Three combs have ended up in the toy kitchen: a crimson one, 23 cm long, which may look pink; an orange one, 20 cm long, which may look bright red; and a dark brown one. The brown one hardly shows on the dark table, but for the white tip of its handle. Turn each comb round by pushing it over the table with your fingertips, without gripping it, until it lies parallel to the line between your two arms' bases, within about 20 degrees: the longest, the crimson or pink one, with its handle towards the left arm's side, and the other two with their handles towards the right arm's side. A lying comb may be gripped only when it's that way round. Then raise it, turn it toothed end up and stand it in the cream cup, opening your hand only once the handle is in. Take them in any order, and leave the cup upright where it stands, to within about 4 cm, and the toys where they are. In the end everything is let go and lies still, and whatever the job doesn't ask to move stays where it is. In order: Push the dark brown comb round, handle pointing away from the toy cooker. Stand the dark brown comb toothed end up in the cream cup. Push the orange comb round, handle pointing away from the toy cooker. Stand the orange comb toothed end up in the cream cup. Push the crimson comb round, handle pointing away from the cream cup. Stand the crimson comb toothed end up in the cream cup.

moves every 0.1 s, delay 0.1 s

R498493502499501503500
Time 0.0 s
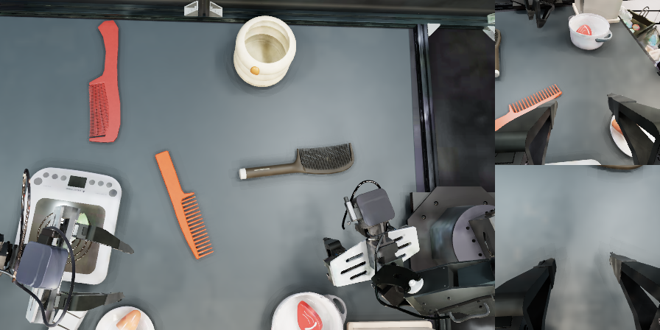C580 R555707250479590538593507535055 L472679235590540482484493402054

R495486504497502507500
R489484512499497501478
R484486519501492493478
R476488524501484486470
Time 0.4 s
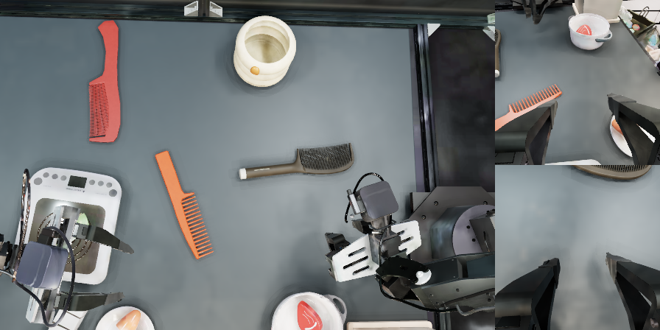C580 R553703254478590537592507539035 L472679235590540482484493402054

R470489525500478482481
R469492526499474481481
R469494525497471481489
R468495525495468483489
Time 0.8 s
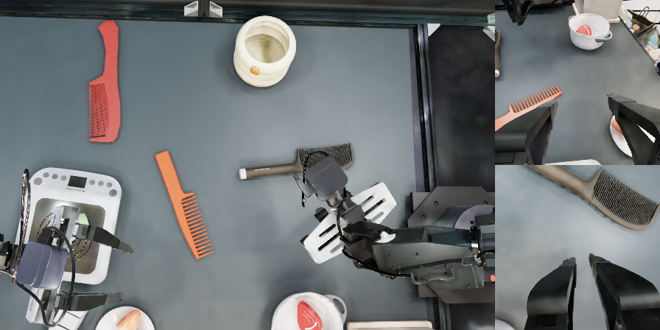C580 R546702262489594533577487563008 L472679235590540482484493402054

R468495525493466485500
R468496525492465487500
R467496525491463489500
R467496524491461492500
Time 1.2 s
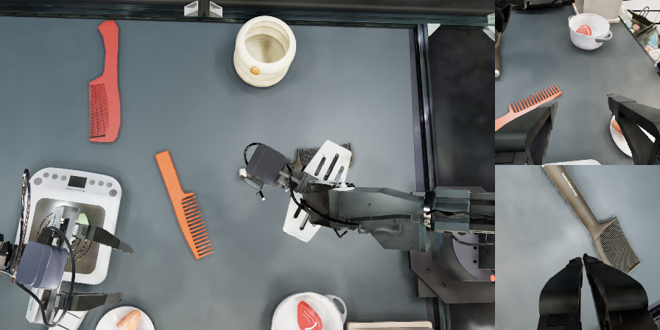C580 R538701272499598522530480593000 L472679235590540482484493402054

R467496524490461495500
R468498524490460497500
R468498525490460499500
R470500522491465501500
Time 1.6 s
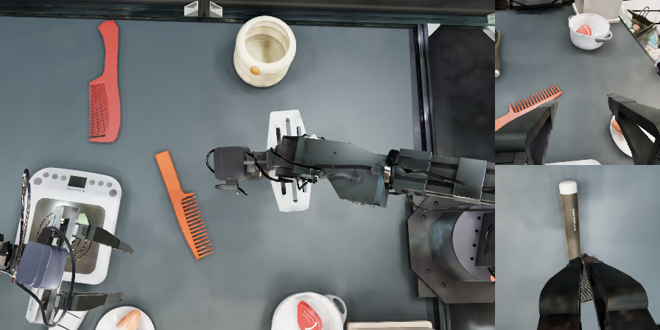C580 R530702281500600509477491597000 L472679235590540482484493402054

R472501519492470502500
R478504513494481502500
R483506508496490501500
R487502503498497501500
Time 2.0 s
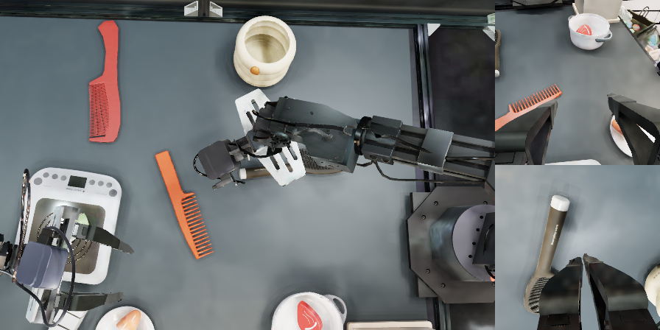C580 R525706287501600501452499588000 L472679235590540482484493402054

R490497501
R491493500500499503500
R492493500500499503500
R492493500500499503500
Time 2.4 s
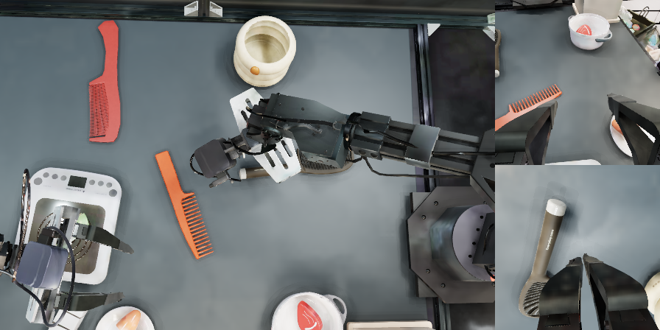C580 R525707287502600500451501587000 L472679235590540482484493402054

R492492500500499503500
R494494500
R496495499
R497496499
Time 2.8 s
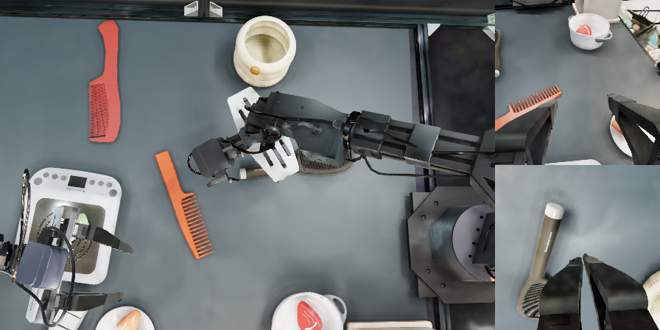C580 R523706287500600500451500587000 L472679235590540482484493402054

R498497499
R498497500
R499498500
R499498500
R499498499
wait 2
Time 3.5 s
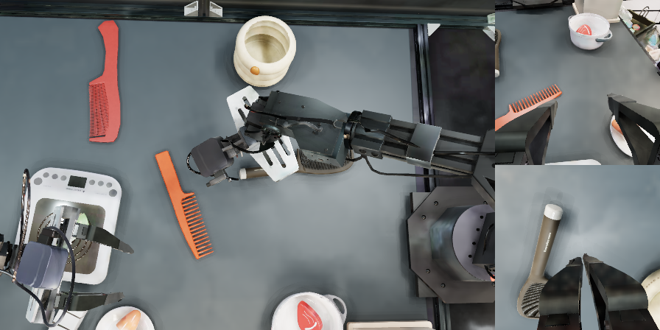C580 R523705288499600500451499587000 L472679235590540482484493402054

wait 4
R497505499
R494509498
R495518498
R498526498
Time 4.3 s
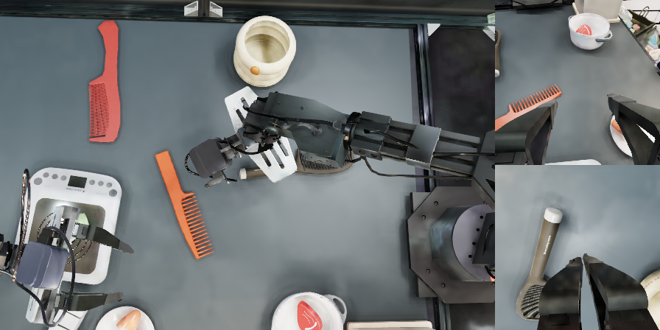C580 R521706287498600501450498587000 L472679235590540482484493402054

R499523496
R502517493
R502512481
R502510472
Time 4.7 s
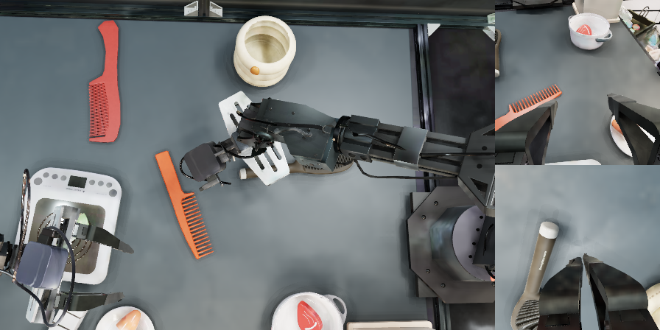C580 R519709286497600501450497587000 L472679235590540482484493402054

R505510466
R508509464
R513506466
R517504468
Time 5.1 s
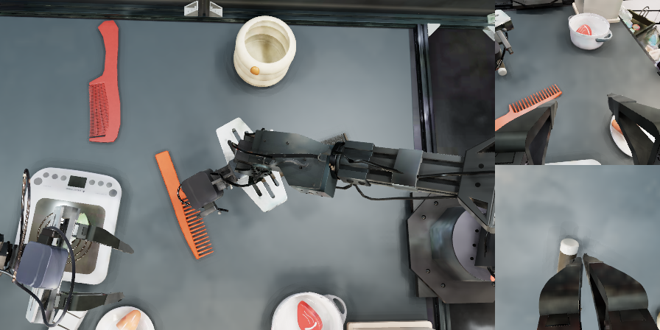C580 R519711275498600500450499587000 L472679235590540482484493402054

R522505470
R525505472
R530506477
R533506479
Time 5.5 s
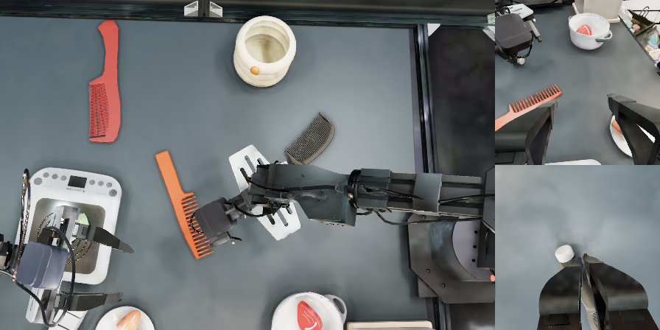C580 R526711264498600500450499586000 L472679235590540482484493402054

R536507485
R538508488
R539507494
R541508498
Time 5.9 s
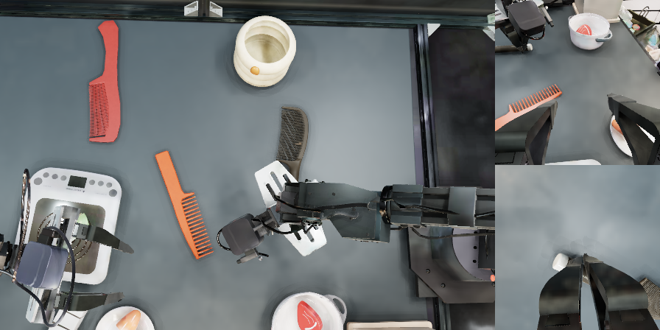C580 R535712260497600500450498586000 L472679235590540482484493402054

R541508504
R541508509
R539508517
R538508520
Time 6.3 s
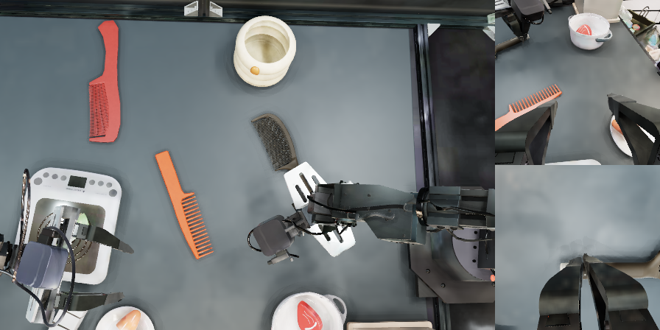C580 R547712261496600500449498586000 L472679235590540482484493402054

R535509524500501497500
R532509526500502497500
R527508526499502497500
R523507526499502497500
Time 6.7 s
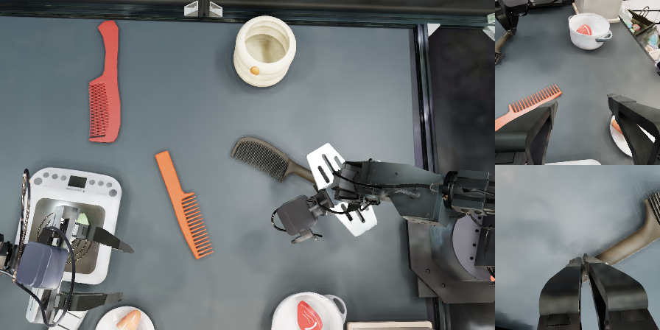C580 R554712269496600501449497586000 L472679235590540482484493402054

R518506517499501497500
R514505510499502497500
R511499502499501497500
R510494497499501496500
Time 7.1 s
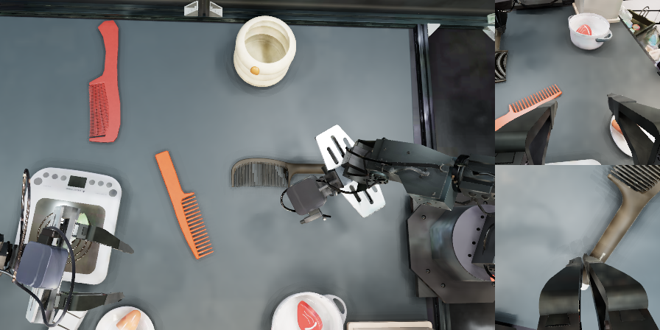C580 R558711275496600501450497587000 L472679235590540482484493402054

R506485498500502500514
R503479500502504503510
R494470503502517498531
R488466505501529491524
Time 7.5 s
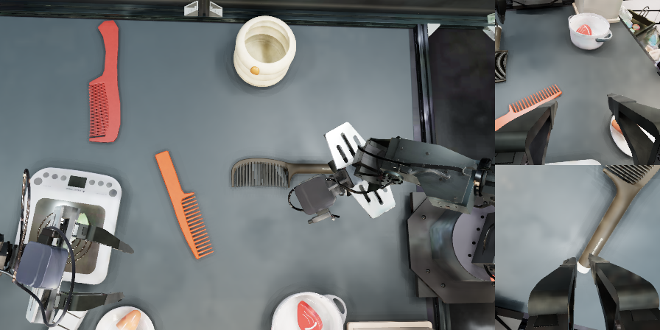C580 R558703275494600504457494590020 L472679235590540482484493402054

R478472508502536482519
R473483511503539475508
R472506512502525478500
R474526512499510483500
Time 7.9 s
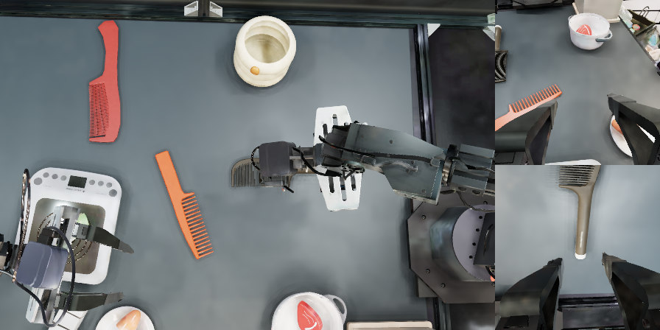C580 R548694277516599504498496600039 L472679235590540482484493402054

R485532508498502488500
R493529505498501491500
R500519503499501494500
R502511502500501496500
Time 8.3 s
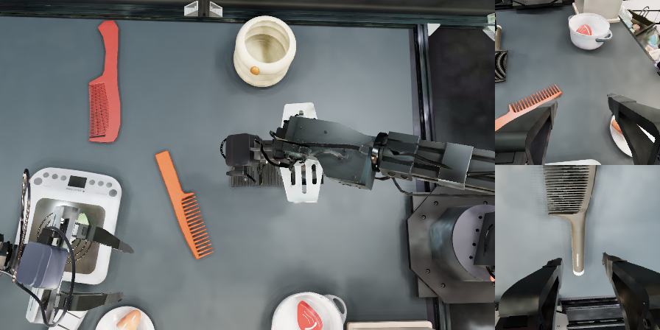C580 R543701279525597502499499600039 L472679235590540482484493402054

R503507502500502497500
R502506502
R503506502
R503506502
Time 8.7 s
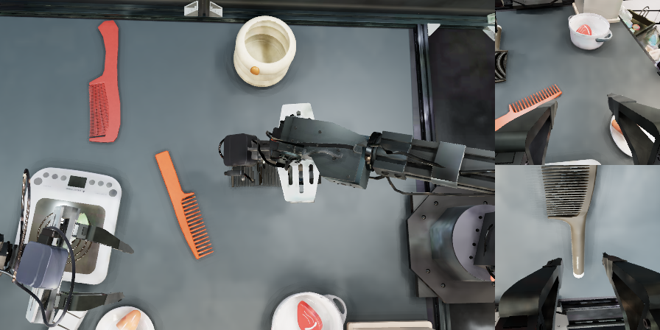C580 R543702279526596501500499600039 L472679235590540482484493402054

R503505502
R502503502
R502501501
hold
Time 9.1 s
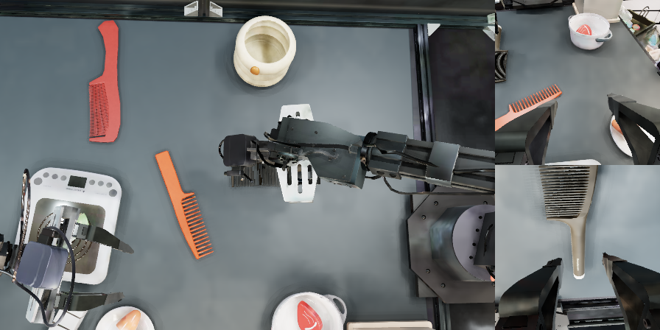C580 R543703279528596501500499600039 L472679235590540482484493402054

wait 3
R499507499
R499514499
R499522498
R500526497
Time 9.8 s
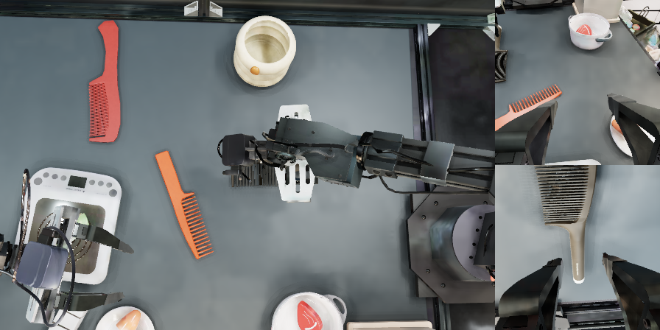C580 R542706279527596501501498600039 L472679235590540482484493402054

R502523497
R503518497
R504515497
R504513497
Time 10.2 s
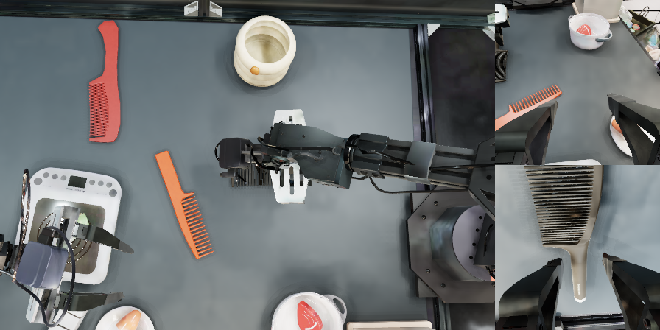C580 R542713279527596501501499600039 L472679235590540482484493402054

R505512497
R504511498
R504508498
R505508498
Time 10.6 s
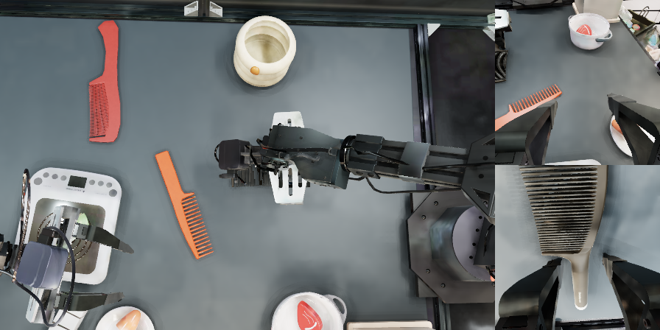C580 R542714279527596501501499600039 L472679235590540482484493402054

R505508498
R505508498
R504508498
R504508498
R504508497
R504508497
R505508498
R505508498
R504508498
R504508498
R504508498
R504508497
R504508498
R504502498499500499482
R504497498499500499482
R504498499500499499467
R504499498500499499477
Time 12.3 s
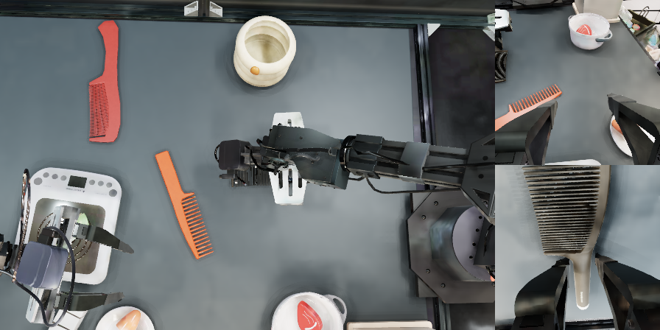C580 R542714279527596501501499600020 L472679235590540482484493402054

R503499499500500500482
R503499499500499500482
R503499499500500500482
R503499499
R503499498
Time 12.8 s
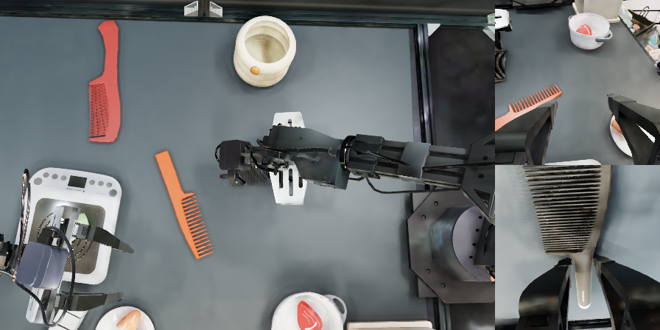C580 R542714279528596501501499600020 L472679235590540482484493402054

R501499499
hold
hold
hold
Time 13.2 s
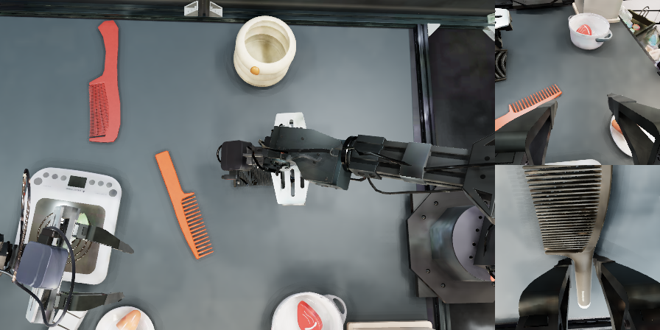C580 R543714278528596501501499600020 L472679235590540482484493402054

R500493500
R500486500
R498474504502501504490
R495464508504503509490
R490453522512515510490
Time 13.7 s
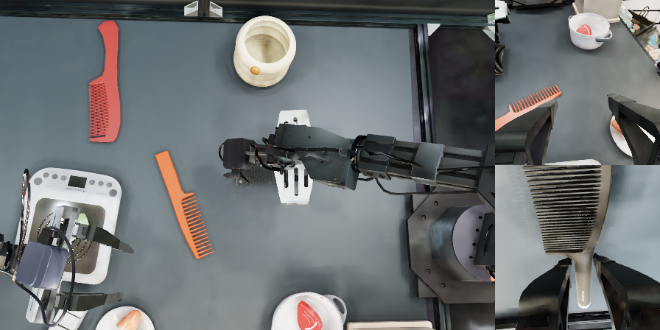C580 R543707279524597503502497600020 L472679235590540482484493402054

R488448533519526509490
R485447543525536508490
R482448547528540508490
R482451548529542509490
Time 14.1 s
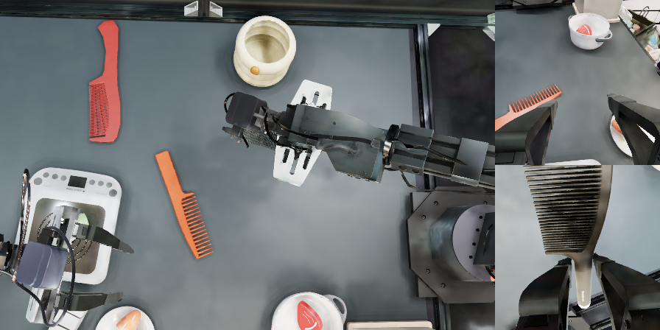C580 R539691291520596520543474587020 L472679235590540482484493402054

R482453547529542509490
R483459546529542510490
R484462545529542510490
R485465545530541512490
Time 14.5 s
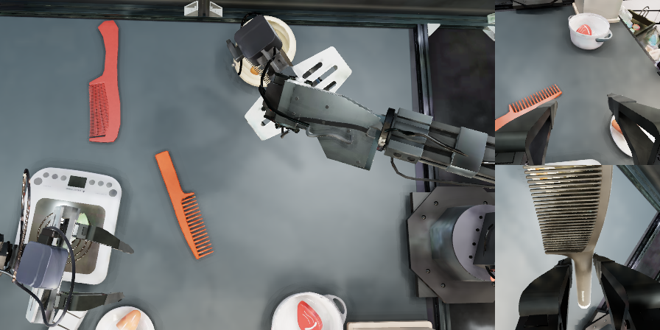C580 R533676306524588540582459539020 L472679235590540482484493402054

R486466545530541513490
R487469544530540514490
R488471543531540515490
R490475542531539515490
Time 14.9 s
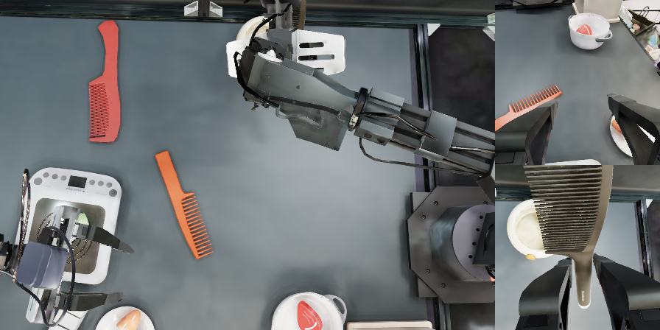C580 R528665321534577554594473479020 L472679235590540482484493402054

R491478542531537515490
R496490540526531511490
R500500538521526507490
R503508529512517502490
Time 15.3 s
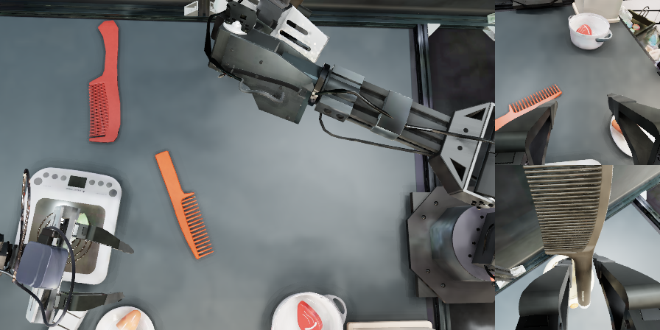C580 R527661333546566560581497442020 L472679235590540482484493402054

R504511520506509499490
R502506511503503499490
R498501506
R497498504
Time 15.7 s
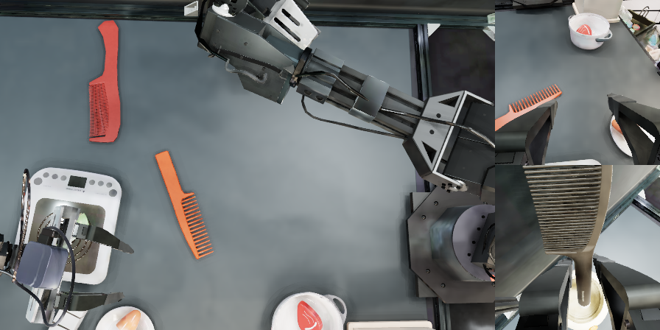C580 R529665339552563558574500433020 L472679235590540482484493402054

R498498503
R497498504
R497497504
R498498503
hold
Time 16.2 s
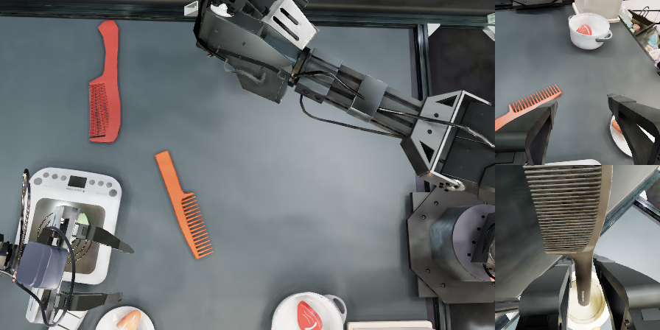C580 R528664340552562559574501433020 L472679235590540482484493402054

hold
hold
hold
R499506499
R499513497499500499490
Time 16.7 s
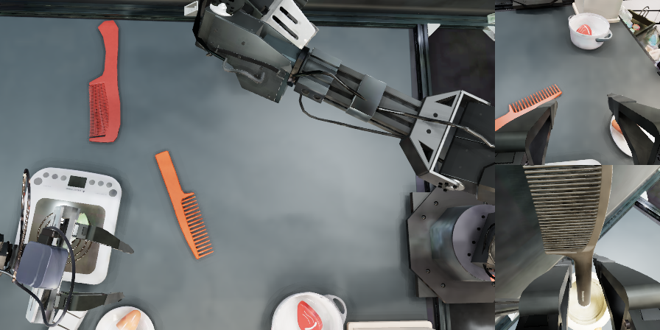C580 R528664340552561559574502433020 L472679235590540482484493402054

R499524495498499498490
R499533493497498496490
R497540491497499497490
R496543490498499498490
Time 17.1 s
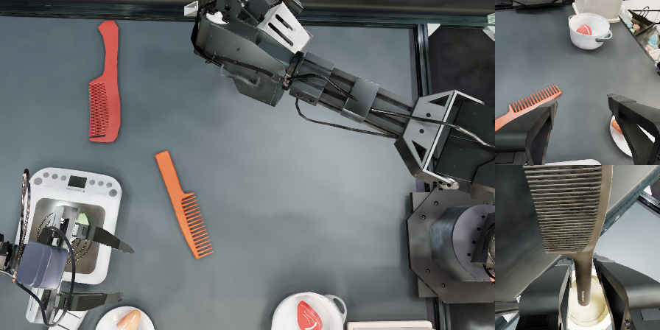C580 R527673340553561559574501433020 L472679235590540482484493402054

R495541489498499498490
R495538489498499498490
R496531489498498498490
R497526490
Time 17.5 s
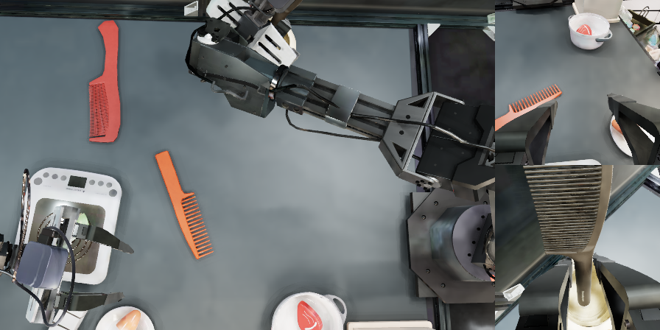C580 R525685339553561559574501433020 L472679235590540482484493402054

R498521492
R498519492
R500513493
R500509493
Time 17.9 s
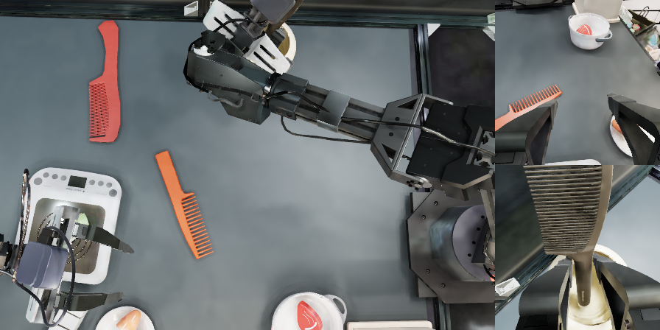C580 R525690338553561559574500433020 L472679235590540482484493402054

R500505494
R501505494
R501505494
R501504494
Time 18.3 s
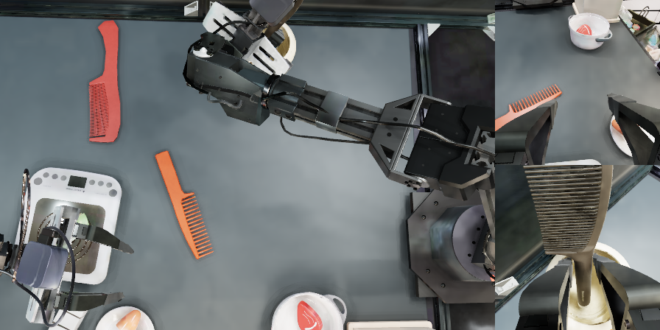C580 R525690337553561559575500433020 L472679235590540482484493402054

R500503495
R500501497
R500501498
hold
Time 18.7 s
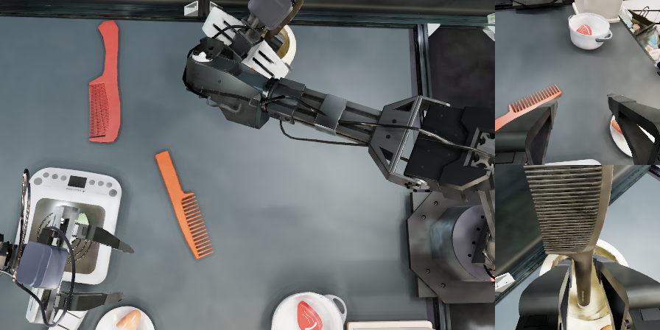C580 R524691336553561559575499434020 L472679235590540482484493402054

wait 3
R500500500500501500514
R500499500500501500513
R500499501500500501510
hold
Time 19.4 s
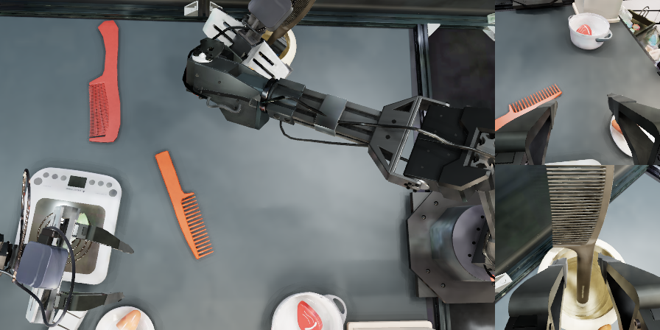C580 R525691336554561558575498433031 L472679235590540482484493402054

hold
hold
hold
R497495497
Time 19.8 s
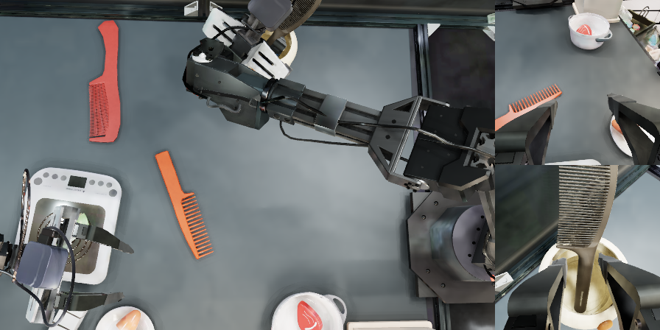C580 R525692336553562558575498434031 L472679235590540482484493402054

R494489493
R487481487
R481475482
R481474483
R485477487
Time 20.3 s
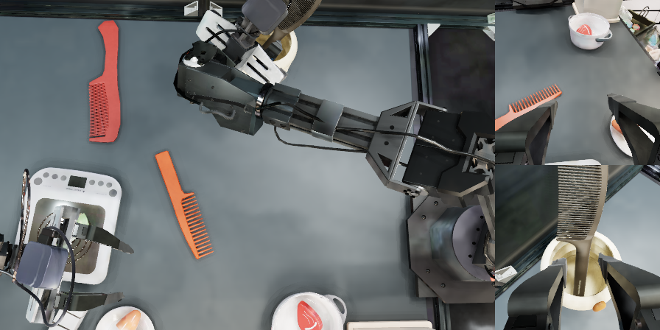C580 R521685331553561558574499433031 L472679235590540482484493402054

R491486493
R496492498
R497496500
R497497500
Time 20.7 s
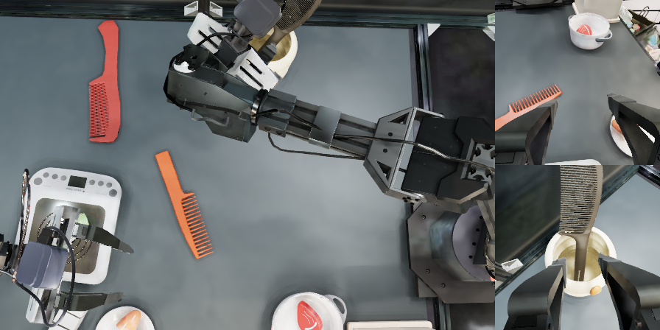C580 R519682329553562558574499433031 L472679235590540482484493402054

R497497500
R498498500
R498498500
hold
